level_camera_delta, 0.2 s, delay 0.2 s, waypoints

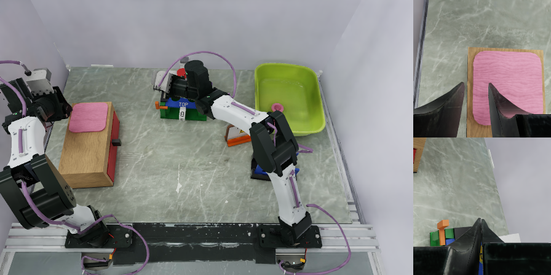R -134 744 655, -88 23 41, 20 -61 77, 0. L -444 759 552, 2 58 82, 99 -15 8, 31. Camera 946, 3 86 51, 100 -4 0

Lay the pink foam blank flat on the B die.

R480500430567456501500 L499500500500500500499
